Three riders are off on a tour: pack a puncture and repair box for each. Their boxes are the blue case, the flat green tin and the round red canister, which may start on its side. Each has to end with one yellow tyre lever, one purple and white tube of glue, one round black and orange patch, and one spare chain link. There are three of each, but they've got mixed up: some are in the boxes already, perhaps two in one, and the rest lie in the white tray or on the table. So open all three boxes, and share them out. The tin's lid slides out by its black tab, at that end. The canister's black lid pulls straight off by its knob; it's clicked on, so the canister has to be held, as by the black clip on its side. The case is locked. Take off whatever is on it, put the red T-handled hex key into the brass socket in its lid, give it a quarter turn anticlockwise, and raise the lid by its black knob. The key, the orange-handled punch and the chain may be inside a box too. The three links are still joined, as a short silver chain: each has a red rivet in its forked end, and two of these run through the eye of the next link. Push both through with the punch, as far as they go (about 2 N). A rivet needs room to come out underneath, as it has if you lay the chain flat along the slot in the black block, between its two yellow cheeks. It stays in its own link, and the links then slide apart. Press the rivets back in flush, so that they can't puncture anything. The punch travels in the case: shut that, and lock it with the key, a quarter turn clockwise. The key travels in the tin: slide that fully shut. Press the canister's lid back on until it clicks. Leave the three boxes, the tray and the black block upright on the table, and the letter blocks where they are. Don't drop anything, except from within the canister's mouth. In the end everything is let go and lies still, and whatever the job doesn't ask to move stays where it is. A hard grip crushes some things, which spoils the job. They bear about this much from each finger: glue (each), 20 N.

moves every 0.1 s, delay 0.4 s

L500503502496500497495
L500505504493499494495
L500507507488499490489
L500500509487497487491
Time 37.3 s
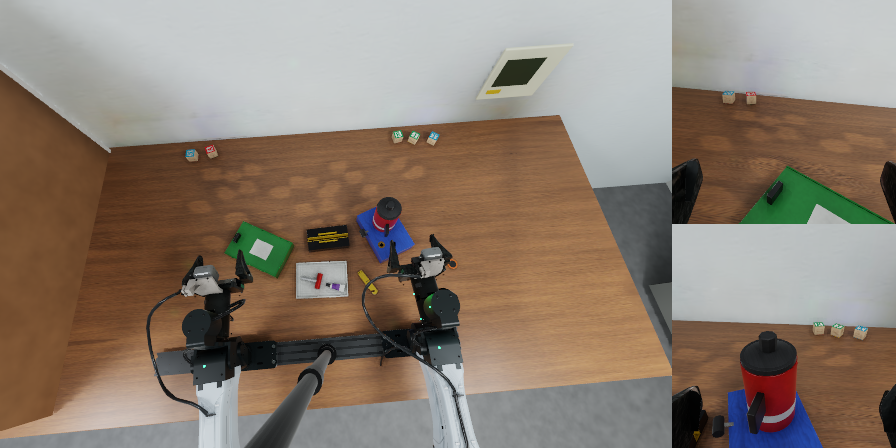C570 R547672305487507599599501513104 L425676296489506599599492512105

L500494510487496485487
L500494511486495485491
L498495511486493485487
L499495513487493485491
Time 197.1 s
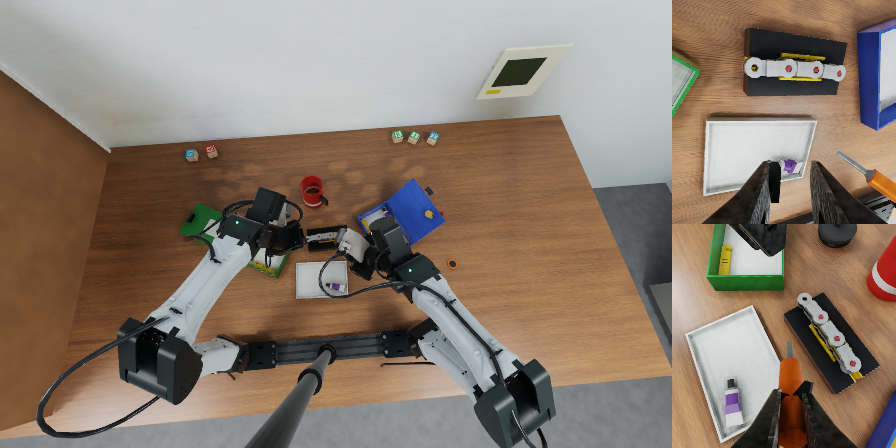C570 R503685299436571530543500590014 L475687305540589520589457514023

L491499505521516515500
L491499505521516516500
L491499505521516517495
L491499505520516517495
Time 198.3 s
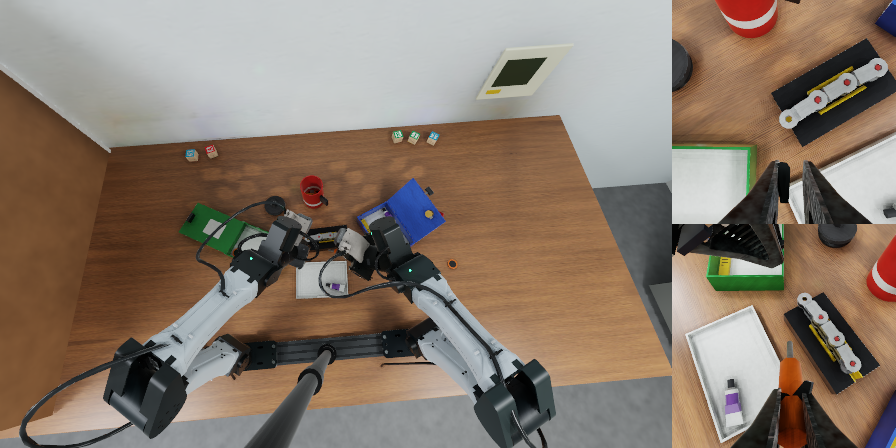C570 R503685299436571530543500590014 L472694308520582553590507456016

R496501510488510494490 L490497505517512523500
R496502513485513493490 L489497505517511523500
R497501516484517492490 L489497505516511524500
R497502517484519491490 L489499504515510524500
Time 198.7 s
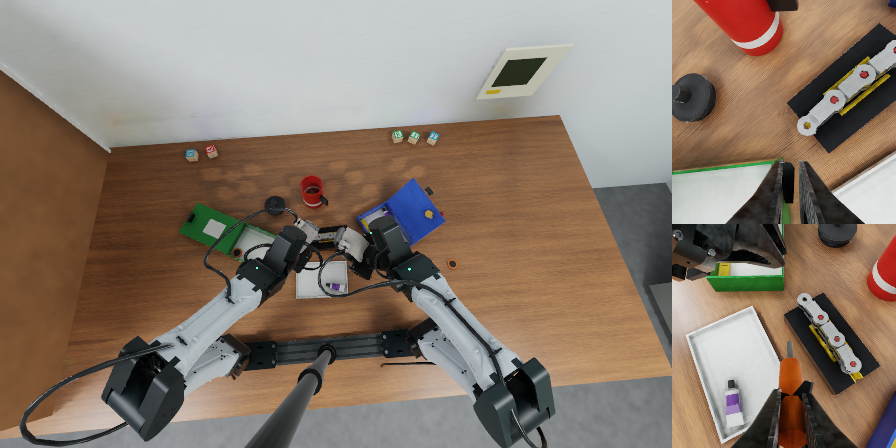C570 R502684299438573528544503590014 L471696309514576564579531446012

R497502517485520490490 L489499505515510525495
R498502517485520490490 L489501504514509526495
R499502517486521489490 L489504503512508528500
R499502518487521489490 L489505502512508528500
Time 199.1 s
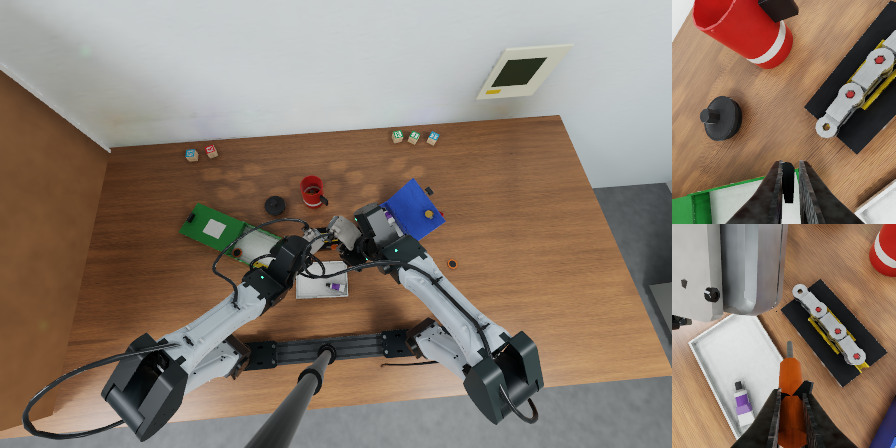C570 R500684303448583522556513582014 L470697311508567574563554444012

R498502518488522489490 L488504503512507528500
R498502517488522488490 L488505502511507529500
R499502517489522487490 L497507502510506530495
R498502517490522487490 L506509502510505530495
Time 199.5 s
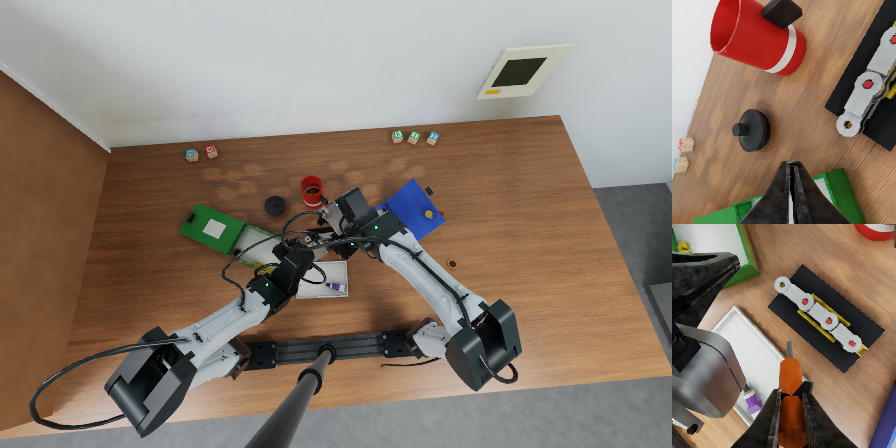C570 R497684308462591515571519568014 L469697312502557582543574448005

R499503516492522488490 L518510502507503523500
R500503515493521488490 L525509502505500516500
R501503512495517489490 L527499506505498507500
R501504511496516490490 L531491511506497501504
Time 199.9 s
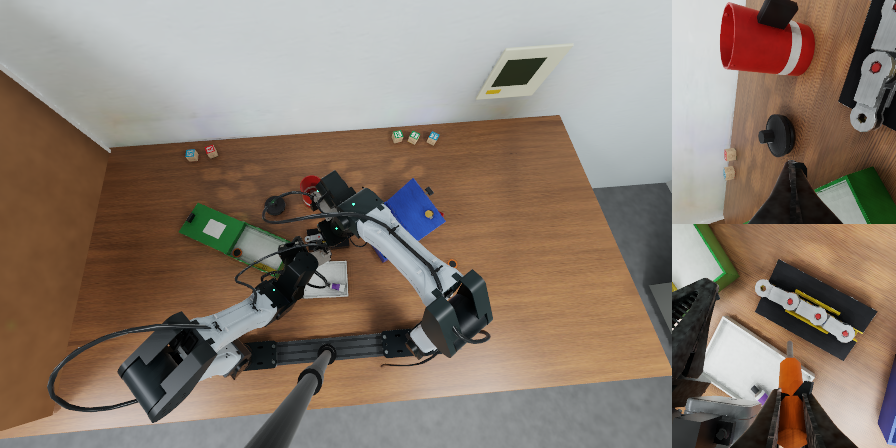C570 R495684313478597507586516549014 L471700313497547588518587454000

R502504509496514490490 L527492511506496499500
R503504508496513490490 L525495509504496498500
R503505508497511491490 L521496507504496497500
R503505505499508494490 L515492507504496496500
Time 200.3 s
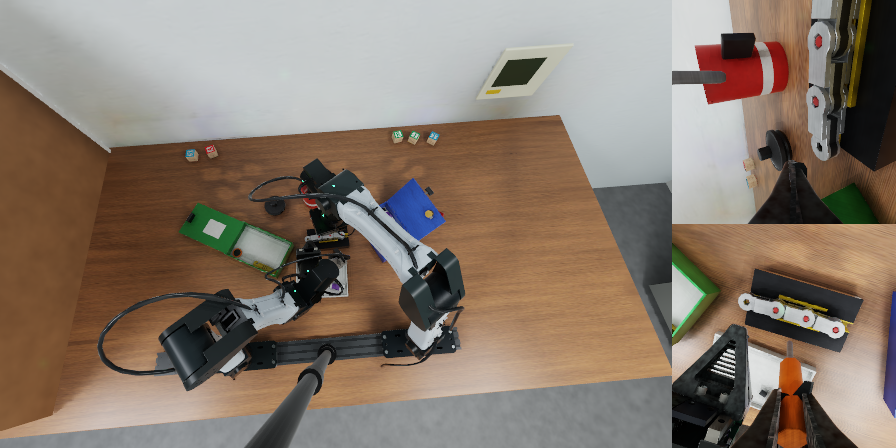C570 R493684318489599504594509533014 L479705313493546589502589454000

R504509503500505496490 L508493509504496497500
R504512501500503496490 L504495511503497497500
R505515500499502496490 L503497512503497497500
R505517499498501496490 L503496513503497497500
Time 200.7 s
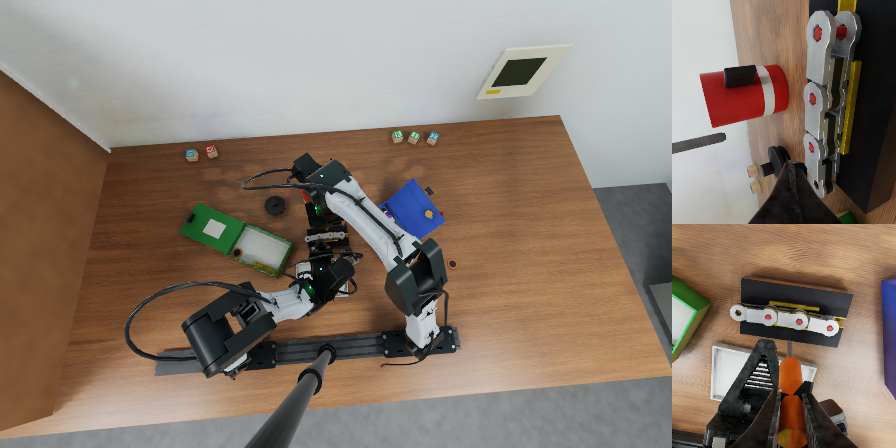C570 R492685320496600501598504522014 L486707314493545589502589455000

R506520498497501495490 L503496513503498498500
R507522496497501495490 L502496514503498498500
R508522496497501495490 L502496514502498498500
R508519495497500495490 L503495512
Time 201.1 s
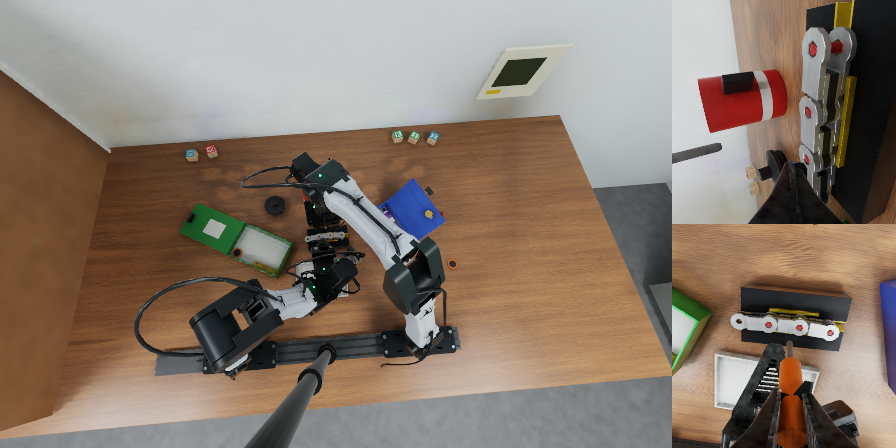C570 R492685321496600503598504519014 L487708315492545589502589455000

R508515496497500495490 L504493511502499498500
R508513496497500496490 L504493509
R507513496498500496490 L504494509
R508512496498500496490 L504493509502499498500
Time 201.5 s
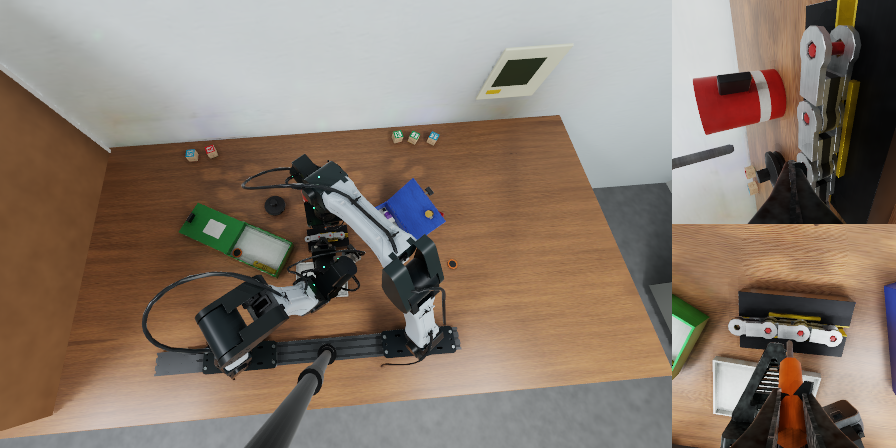C570 R492688321496600502598503519014 L486709317491544589503590456000

R508512495497500496490 L504494508502499498500
R506508497498500496490 L503494506
R505506498 L501497504
R504504498 L500499502
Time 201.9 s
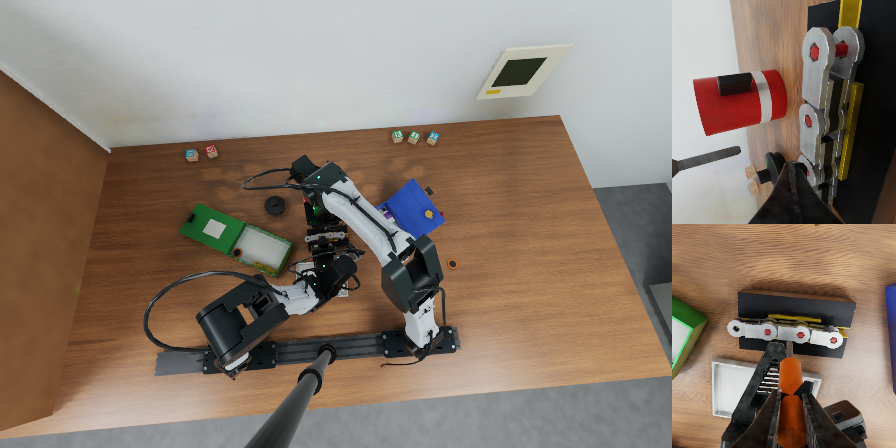C570 R492689321497600502598503519014 L487709317491544589503590456000

R502502498
hold
hold
hold
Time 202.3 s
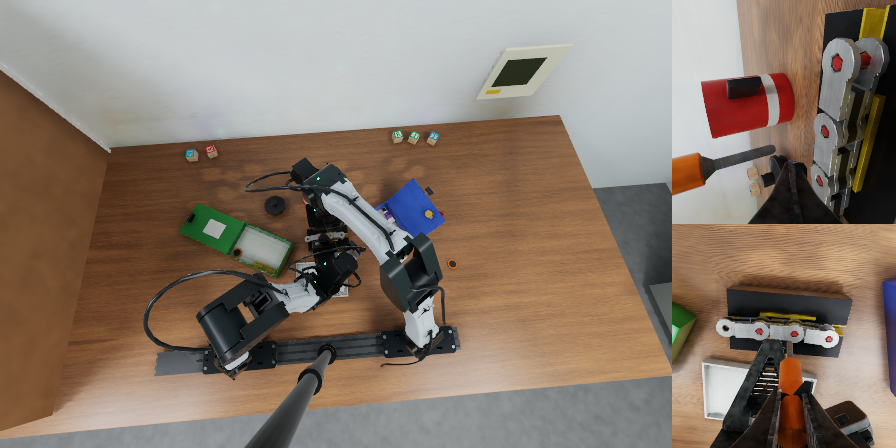C570 R493691321500600500598500519014 L487708319491543590504590458000

R501503498 L502503499
R503506497 L502506499
R503505497 L502506499
R500503501 L501507498
R499502503 L502506498
R499501503 L501506498
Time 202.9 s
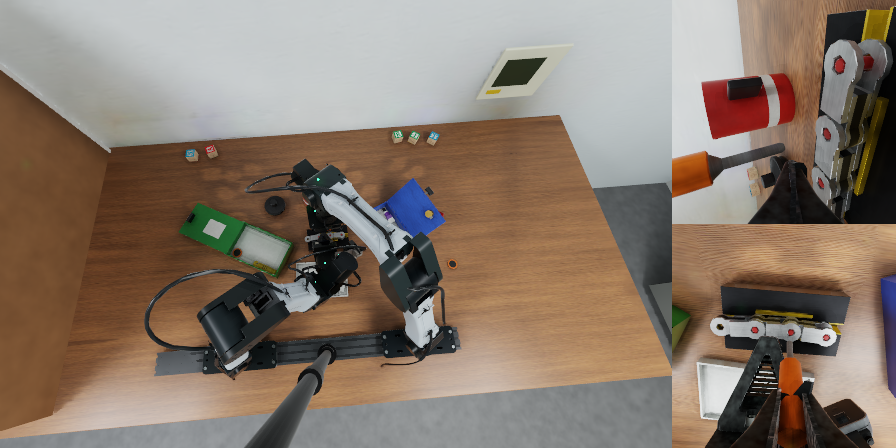C570 R494693320502600499598499519014 L487709319491542590505591458000

R499501502 L500506498
R499502503 L500507498
R499502503 L500506498
R499500502 L499504497
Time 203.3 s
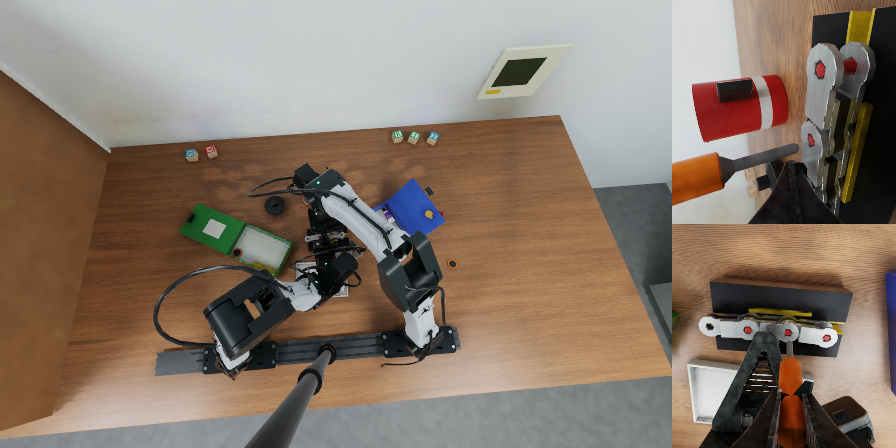C570 R495696319502600498598498519014 L487711319491543590504590457000

R499497503 L499504497
R499497502 L499504497
R499497502 L499504497
R499497502 L499504497
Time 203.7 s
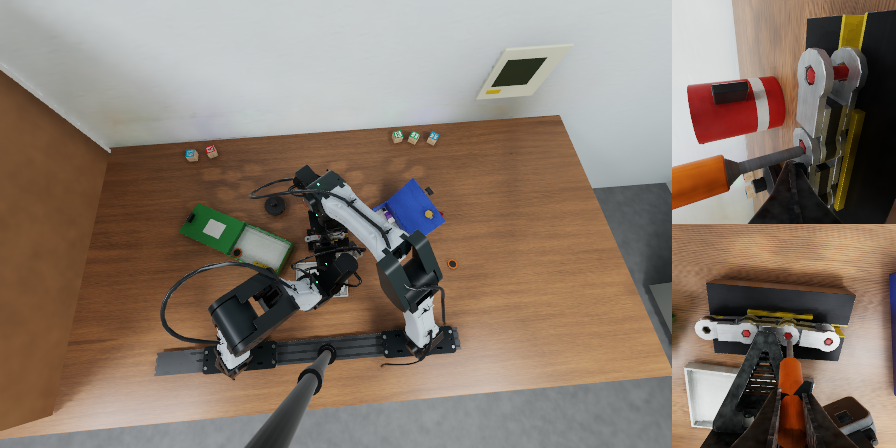C570 R494697319502600499598499519014 L488712319491542590505591458000

R499497502 L499504497
R500497502 L499504497
R500497501 L499504497
R500497501 L499504497
R500497501 L499503497
R500497501 L499503497
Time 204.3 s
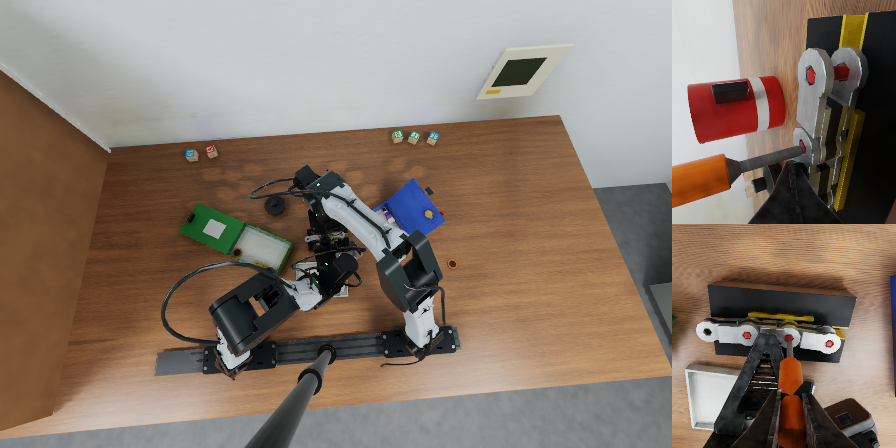C570 R494697320501600499598499519014 L488712319491542590505591459000

R500497501 L499503498
R500497500 L499503498
R500497500 L499503498
R500497500 L499503498
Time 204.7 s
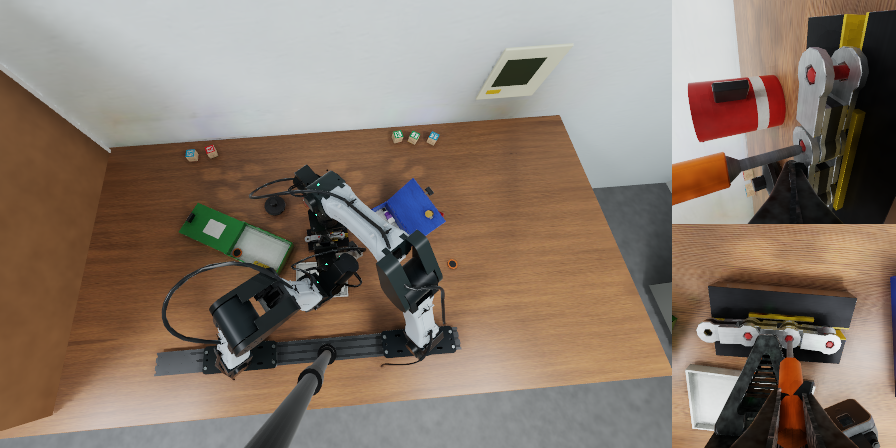C570 R494697320501600499598499519014 L488712319490541591506591459000

R500497500 L499503498
R499497500 L499503498
R500498500 L499503498
L499503498
L499503498
L499502498
L499502498
L499502499
R501497500 L499502499
R502493501 L499502499
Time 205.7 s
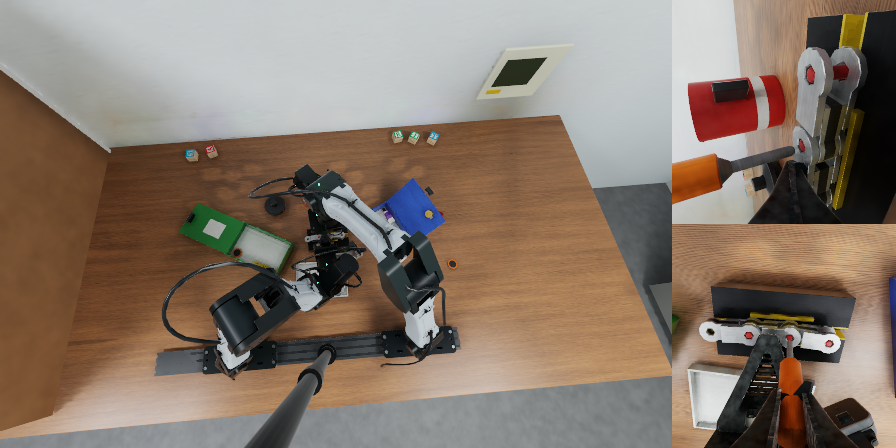C570 R494696320501600500598499519014 L488712319490541591506591459000

R501496501 L499502499
R499499503 L499502499
R499501504502501501490
R500501503 L499502499
R501501501 L499502499
L499502499
L499502499
L499502499
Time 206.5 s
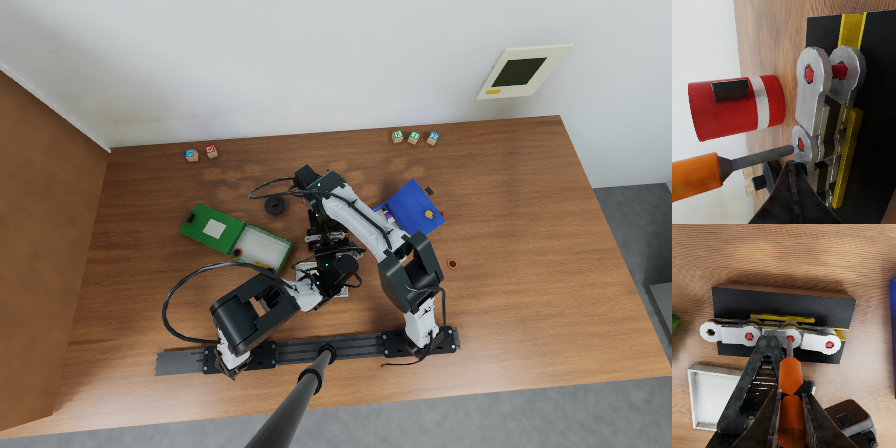C570 R494697320500600501598500519014 L488712319490541591506591459000

L499502499
L499502499
L499502499
L499502499
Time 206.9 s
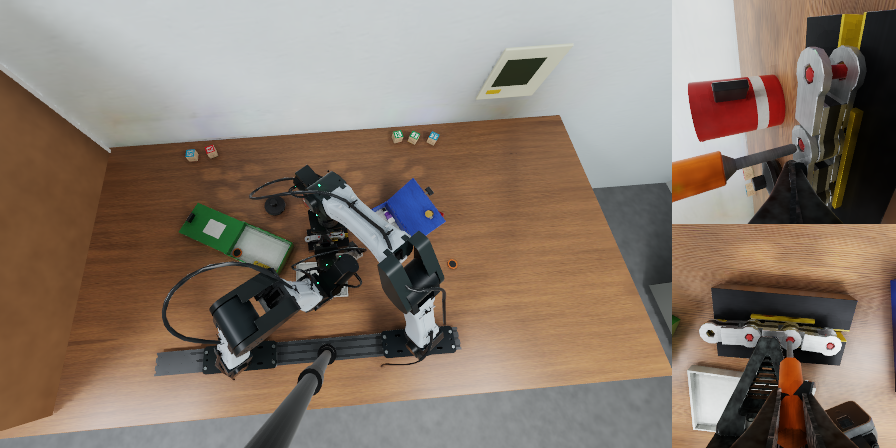C570 R494697320500600501598500519014 L488712319490541591506591459000

L499502499
L499502499
L499502499
L499502499
R501502501 L499502499
R500503502 L499502499
R501505501 L499502499
R501507501 L499502499
R502510500 L499502499
R502511500 L499502499
R502513500 L499502499
R501516500 L499502499
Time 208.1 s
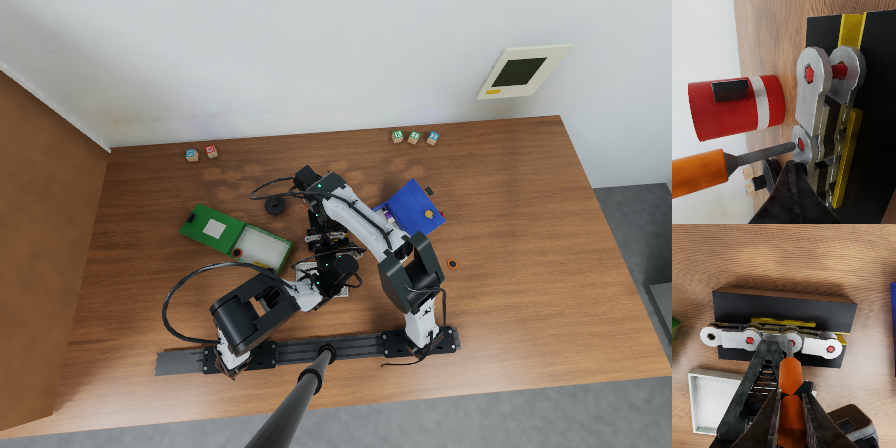C570 R494698320500600502598500519014 L488712319490541591506591459000

R501518500497500498490 L499502499
R501520500497500498490 L499502499
R501520500497500498490 L499502499
R501520500497500498490 L499502499
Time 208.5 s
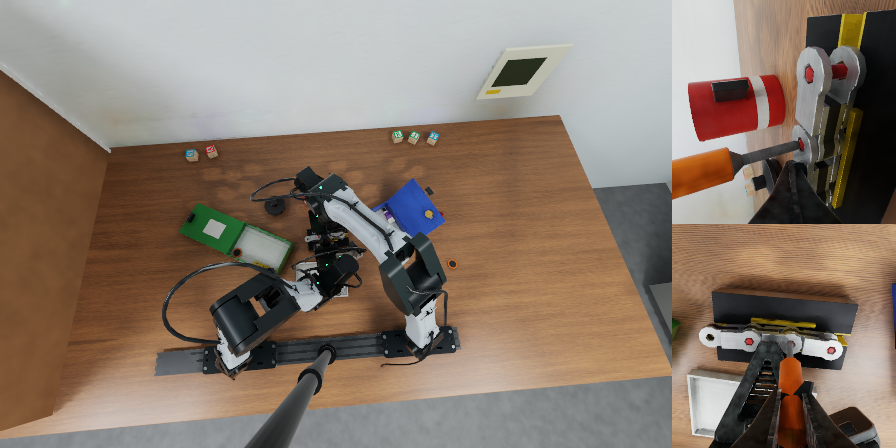C570 R494698320499600503598501519014 L488712319490541591506591459000

R501520500497500498490 L499502499
R501520500497500498490 L499502499
R501520500497500498490 L499502499
R501520500497500497490 L499502499
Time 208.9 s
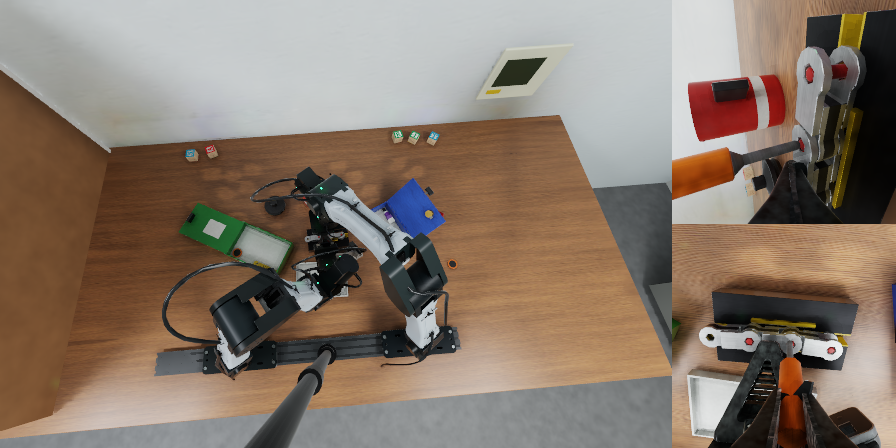C570 R494698320499600503598501519014 L488712319490541591506591459000

R501520500496500497490 L499502499
R501520500496500497490 L499502499
R501520501497500497490 L499502499
R501520501497500497490 L499502499
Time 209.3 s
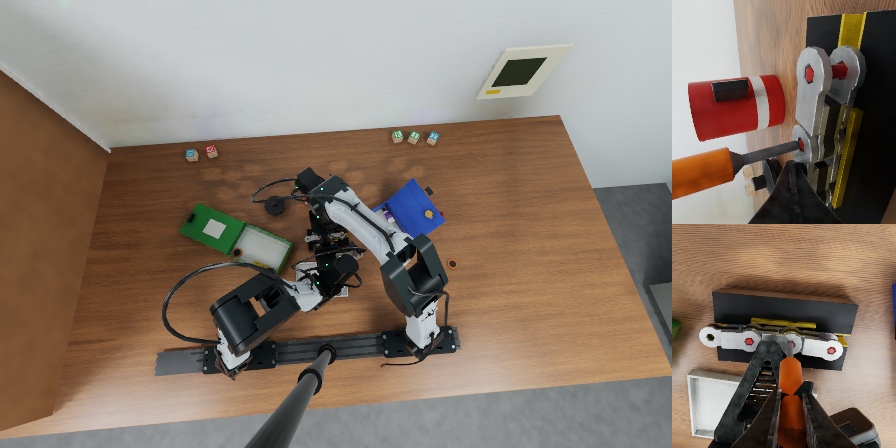C570 R494698320498600504598501519014 L488712319490541591506591459000

R501520501496500497490 L499502499
R501520501496500497490 L499502499
R501520501497500498490 L499502499
R501515501497500498490
R501511501496500497490 L499502499
R500507502497500497490 L499502499
R500502503497500498490 L499502499
R499498503497500498490 L499502499
R498494504 L499502499
R497490505
R497488506
R498492505
R498497504
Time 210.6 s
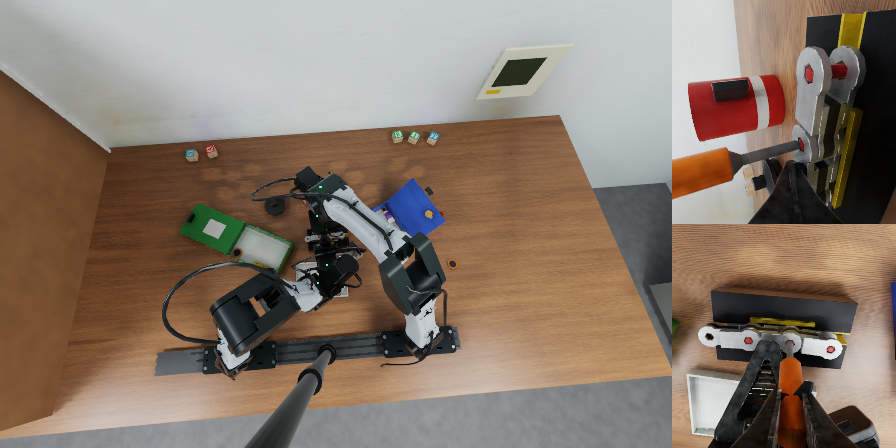C570 R494697320500600502598500519014 L488712319490541591506591459000

R499501503
R499501503
R499501503
R499501503
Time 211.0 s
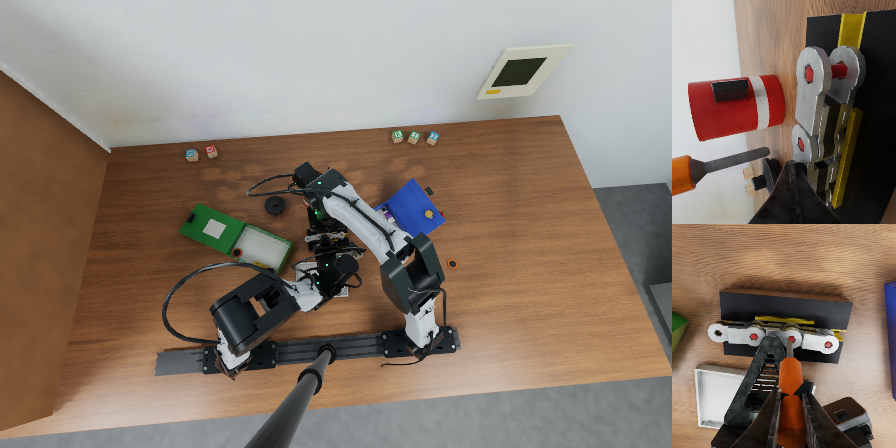C570 R494694321499600502598500519014 L488712319490541591506591459000

R499501502
hold
hold
hold
hold
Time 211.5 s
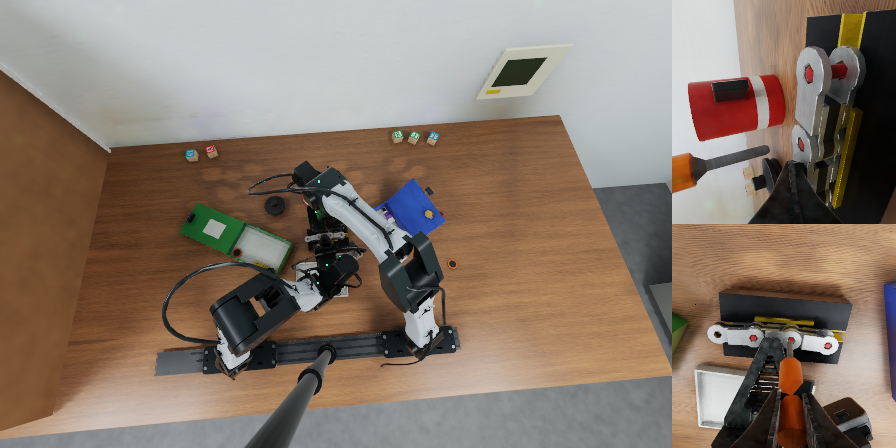C570 R493694321500600501598500519014 L488712319490541591506591459000

hold
hold
R501502498499500500490
R502503495497500499490
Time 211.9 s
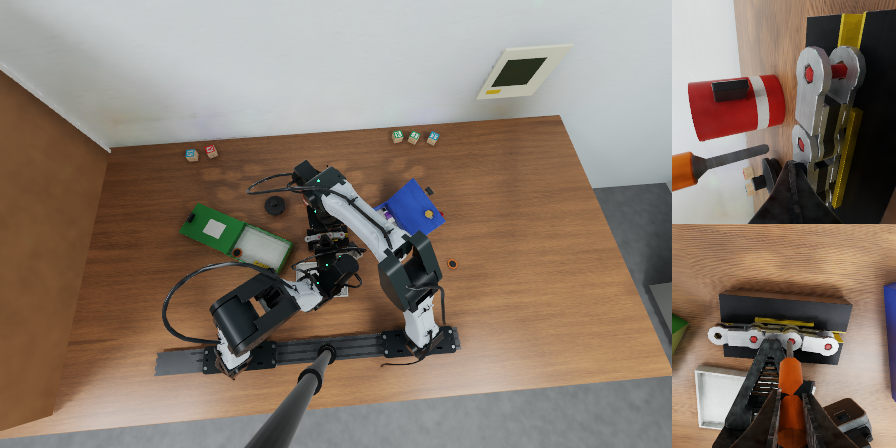C570 R493694322500600501598500518014 L488712319490541591506591459000

R503504494496500499490
R501507496
R498508499
R497507499499500502490
R498506498
R499505498
R499505496
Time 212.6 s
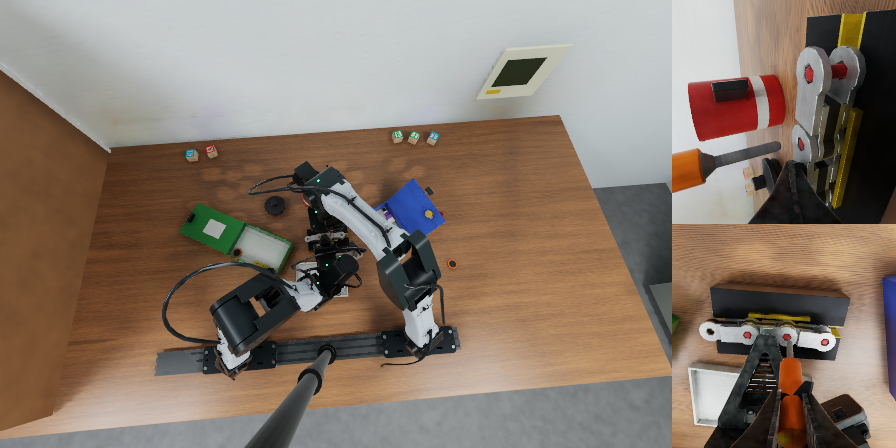C570 R494695321502600499598498518014 L488712319490541591506591459000

R499505496
R499505496
R500505495
R500503496
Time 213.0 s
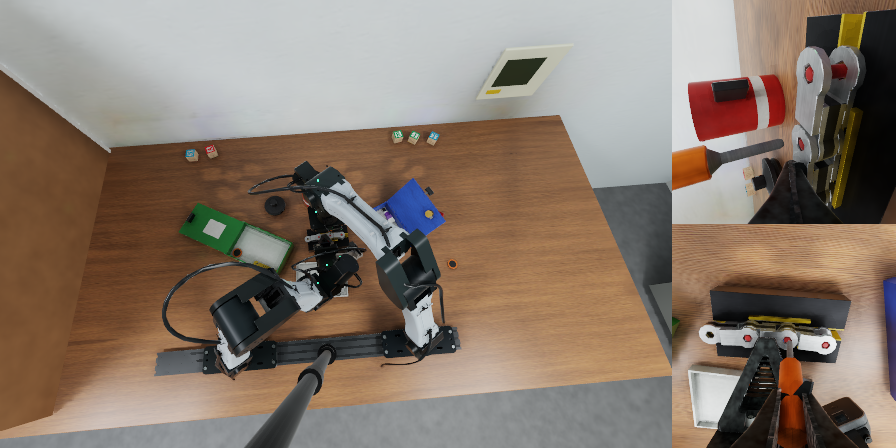C570 R494696321502600499598498518014 L488712319490541591506591459000

R500501498
hold
hold
hold
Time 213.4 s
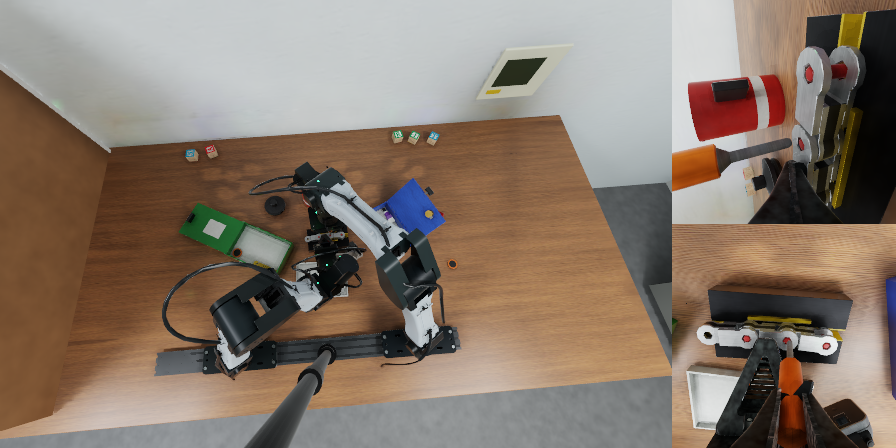C570 R494697320502600498598499518014 L488712319490541591506591459000

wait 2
R499501500
R499502500
R499505500
R499506499
R499508498
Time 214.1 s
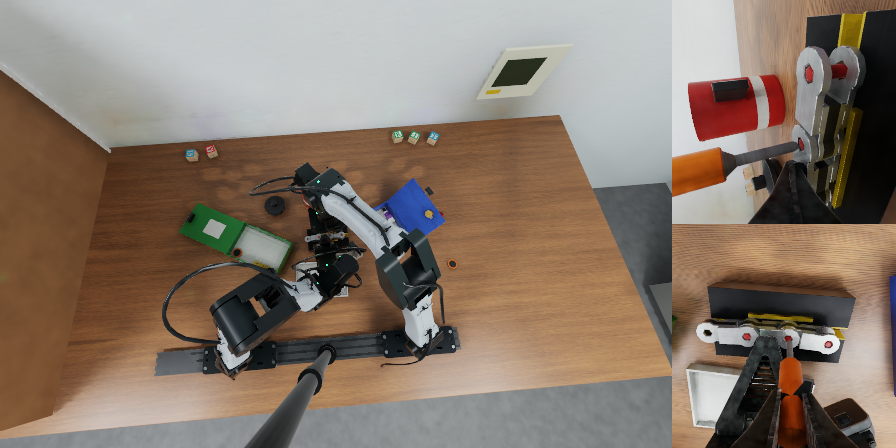C570 R494697320501600498598499518014 L488712319490541591506591459000

R499510498
R499510498
R499510498500499499490
R499510498
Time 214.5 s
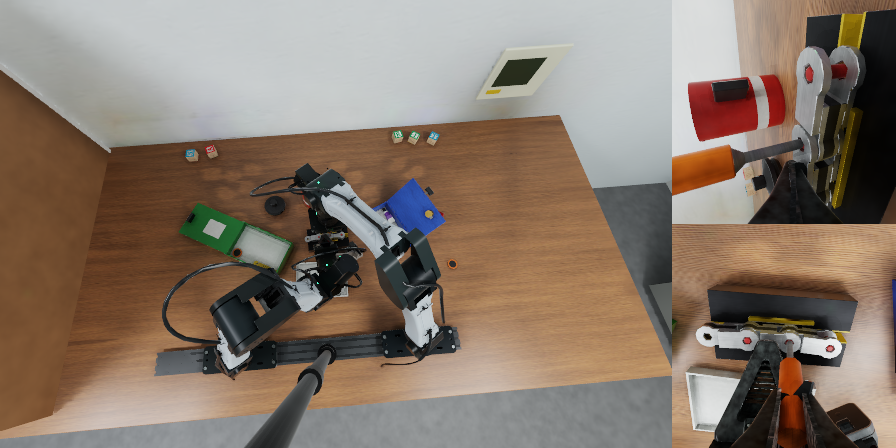C570 R494699321501600498598500518014 L488712319490541591506591459000

R499510497
R498508497
R498506497
R498504497
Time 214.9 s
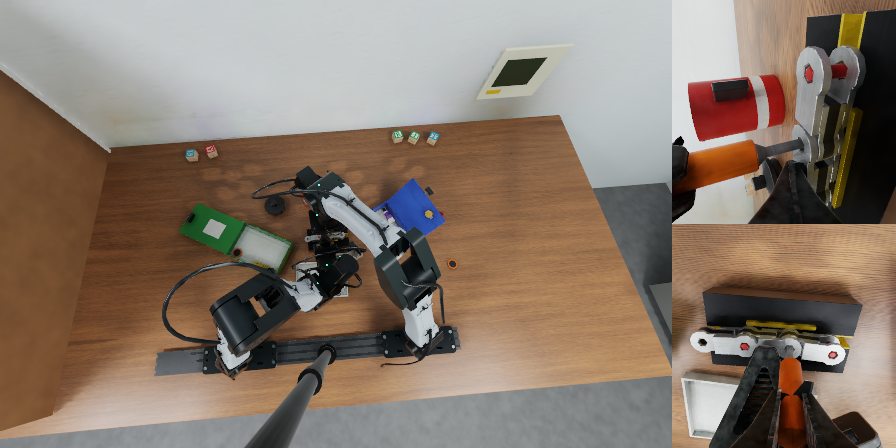C570 R494701320501600498598500518014 L488712319490541591506591459000

R498504497
R498504497
R499504498
R500504498
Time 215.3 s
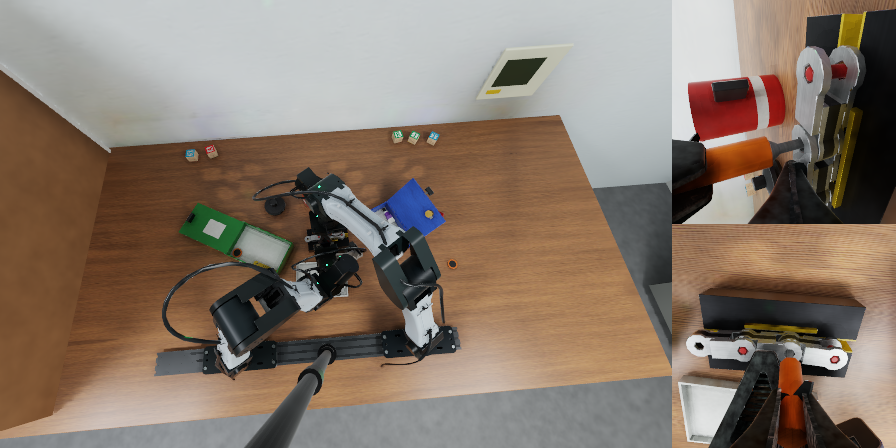C570 R494702320501600498598500518014 L488712319490541591506591459000

R500504498
R500504498
R500503498
R500503498
R500503499
R500503498
R500503498
R500503499
R499500499
R499497500
R499494501
R498490503
R498486504
R498481504
R498477504
R499474505501500501490
R499473505
R498473506
R494475508
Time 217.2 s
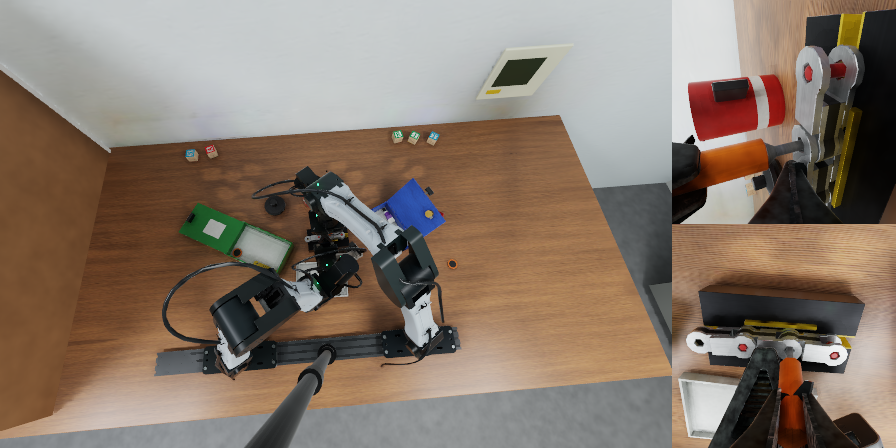C570 R494701320502600496598499518014 L488712319490541591505591459000

R490476513504500502490
R484480514504500502490
R480483513503500502490
R478488505503500502490
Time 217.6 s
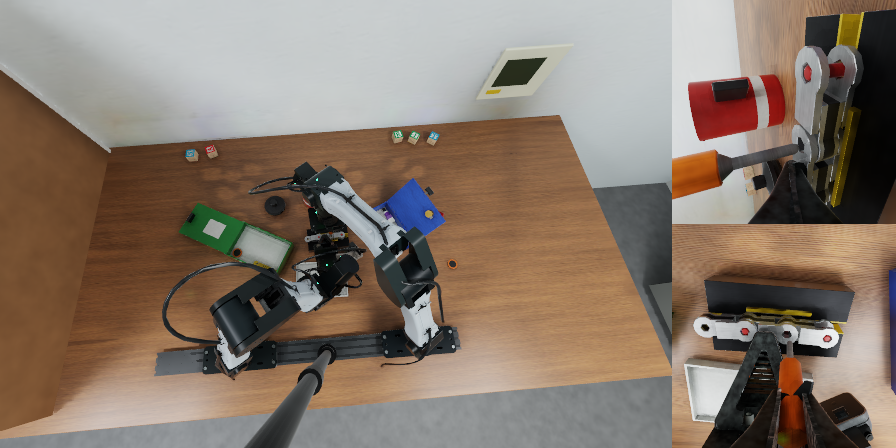C570 R494695320503600495598498519014 L488712319490541591505591459000

R478491496504500502490
R483490494504501502490
R488492494503502502490
R492495495503502502490
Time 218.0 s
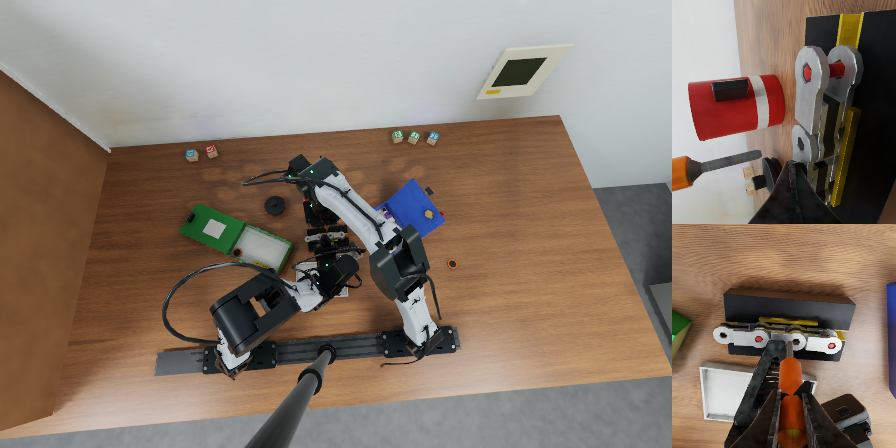C570 R490694323503600495598498520014 L488712319490541591505591459000

R495494495503502502490
R496493495503502502490
R497491497503502502490
R497488498504502502490
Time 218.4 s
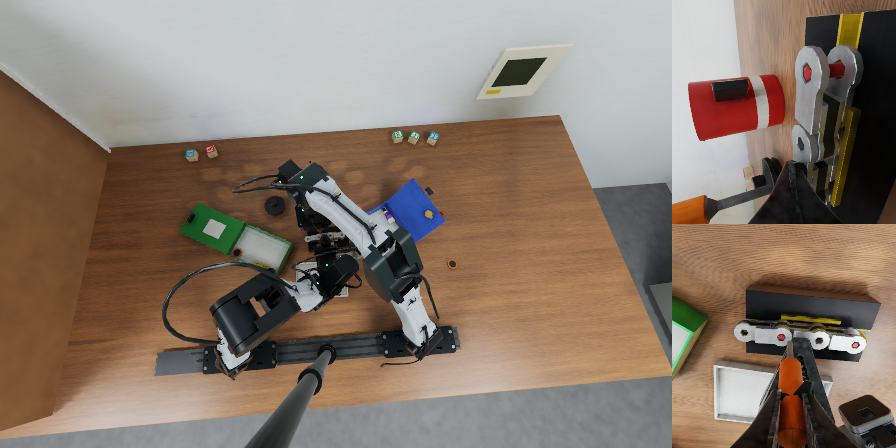C570 R486695321503600496598498521014 L488712319490541591505591459000

R497490499503501502490
R497493499503501502490
R497494499503500502490
R497494499503500502490
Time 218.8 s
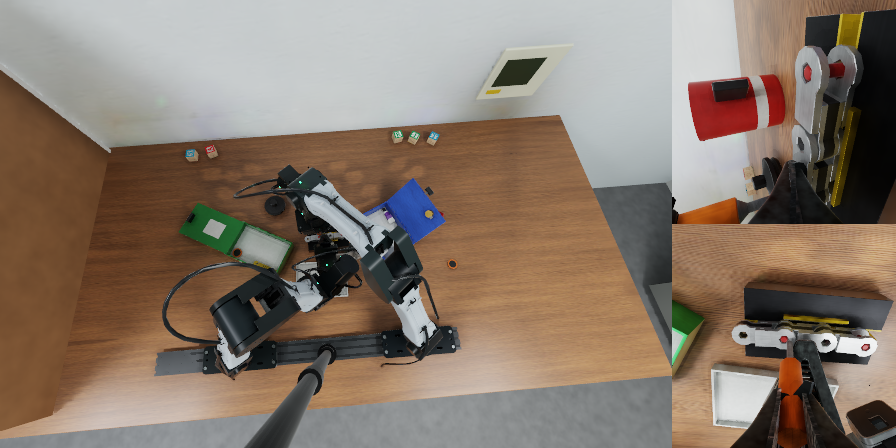C570 R486698319503600495598498520014 L488712319490541591505591459000

R497494499
R497494499
R497494499
R497494500
